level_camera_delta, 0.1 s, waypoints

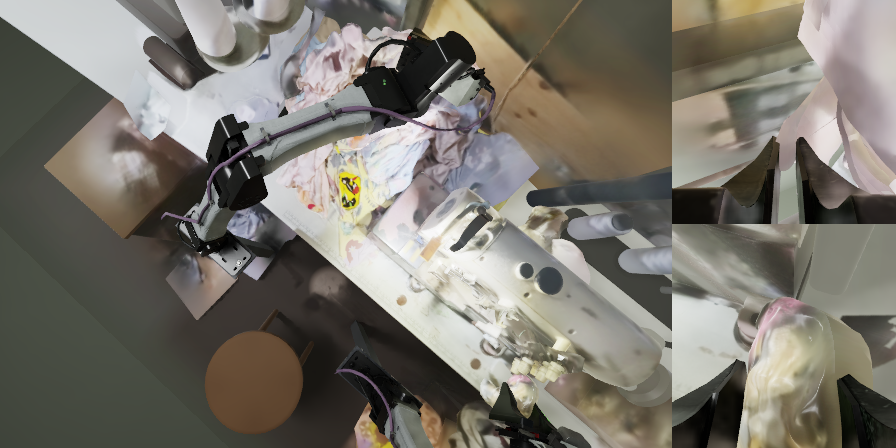R 393 697 -271, 35 37 86, 93 1 -38, 44. L 164 545 434, 36 39 84, -16 92 -36, 9. Camera 806, 1 99 13, 100 -1 0

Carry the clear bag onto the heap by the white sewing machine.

R488499508499499501456 L500500500501501500539
